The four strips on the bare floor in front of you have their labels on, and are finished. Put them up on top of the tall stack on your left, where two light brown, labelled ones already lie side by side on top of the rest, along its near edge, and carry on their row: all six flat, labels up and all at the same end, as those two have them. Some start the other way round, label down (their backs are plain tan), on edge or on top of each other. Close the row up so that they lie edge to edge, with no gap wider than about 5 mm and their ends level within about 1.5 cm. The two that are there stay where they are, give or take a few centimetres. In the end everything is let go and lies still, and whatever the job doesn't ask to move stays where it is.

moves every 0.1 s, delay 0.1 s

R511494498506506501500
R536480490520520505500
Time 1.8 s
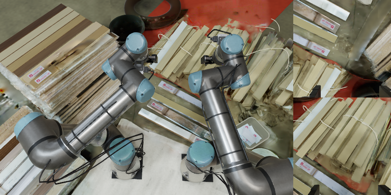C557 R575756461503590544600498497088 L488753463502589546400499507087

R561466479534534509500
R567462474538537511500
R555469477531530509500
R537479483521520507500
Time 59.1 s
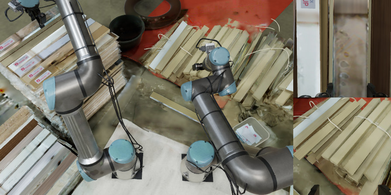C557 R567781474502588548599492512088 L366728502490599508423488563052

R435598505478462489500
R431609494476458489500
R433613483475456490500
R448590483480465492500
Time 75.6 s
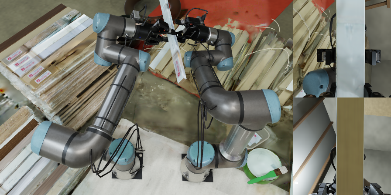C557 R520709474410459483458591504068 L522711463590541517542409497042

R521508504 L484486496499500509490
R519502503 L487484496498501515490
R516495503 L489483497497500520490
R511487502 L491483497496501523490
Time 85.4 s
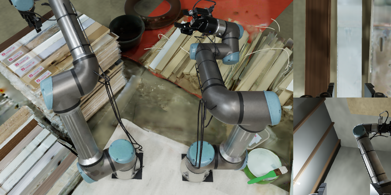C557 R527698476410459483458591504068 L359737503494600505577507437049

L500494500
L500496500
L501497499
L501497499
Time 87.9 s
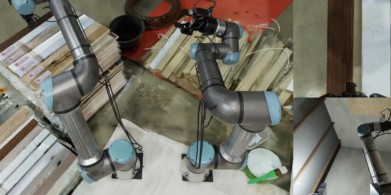C557 R527698476410459483458591504068 L352740510486598512576519438000

L510506491
L513504490
L514502489
L513501489
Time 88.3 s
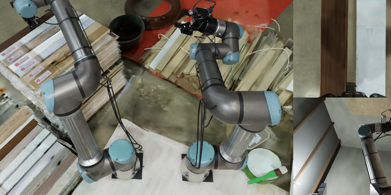C557 R527698476410459483458591504068 L354741508485598512576519438000

L512501490
L509501492
L508501494
L505501496
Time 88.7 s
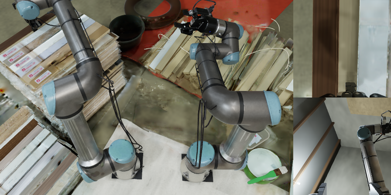C557 R527698476410459483458591504068 L357741506485598512576519438000

L504501497
L501499499
L498498501
L497493502
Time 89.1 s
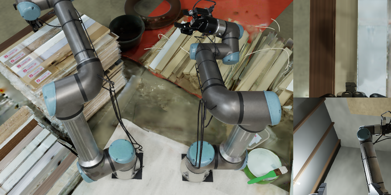C557 R527698476410459483458591504068 L358741505485598512576519438000

L497490503
L497487503
L498485502
L498483501499500500540
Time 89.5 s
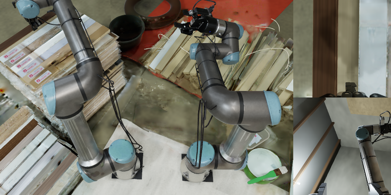C557 R527698476410459483458591504068 L357739506485598512576519438000

L498482501500500500540
L498482500500500500540
L499481500501500501540
L499481500501500501540
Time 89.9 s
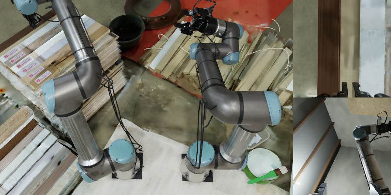C557 R527698476410459483458591504068 L357734506485598512576519438018

L499481500501500502540
L499483501501500502540
L499485501501500502540
L499490501500500501540
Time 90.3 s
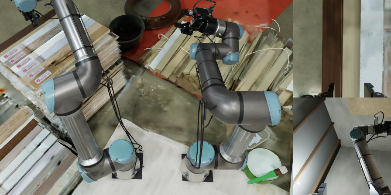C557 R527698476410459483458591504068 L357729506484598514576521438054

L499495501500500501527
L499498501500500500513
L499500501500500500508
hold
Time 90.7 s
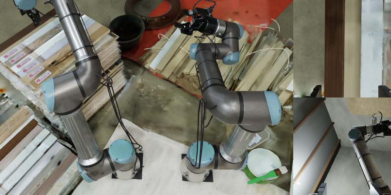C557 R527698476410459483458591504068 L357727506483597514575522438086

L500502501
L500502501
hold
hold
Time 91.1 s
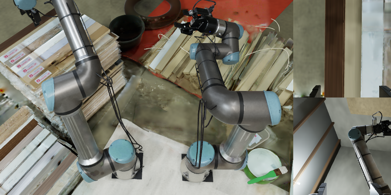C557 R527698476410459483458591504068 L357727506483597514575522438087

hold
hold
hold
hold
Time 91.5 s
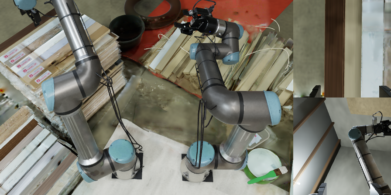C557 R527698476410459483458591504068 L357727506483597514575522438087

hold
hold
hold
hold
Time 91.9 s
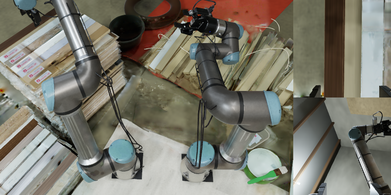C557 R527698476410459483458591504068 L357727506483598514575522438087

done
